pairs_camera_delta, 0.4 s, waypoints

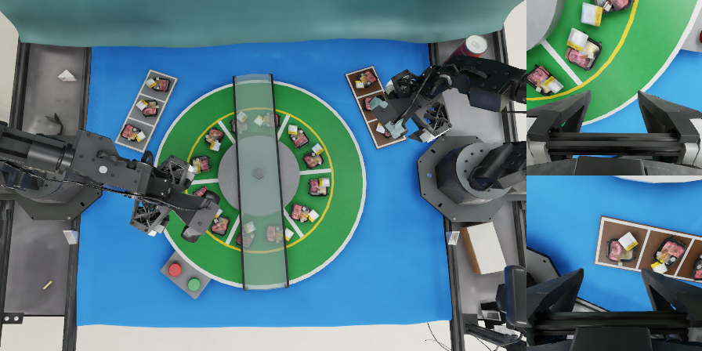R 320 -124 765, 1 24 97, -51 -84 22, 67. L -191 56 711, 1 24 97, -46 86 -21, 55. Camera 795, 0 -23 -97

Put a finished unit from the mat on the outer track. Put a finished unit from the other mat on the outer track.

R: position x=+0 y=+0 z=+0 rotation rx=+0.0 ry=+0.1 rz=+0.0 | L: position x=-22 y=-65 z=+21 rotation rx=+0.1 ry=-2.2 rz=-4.1 grip=+1
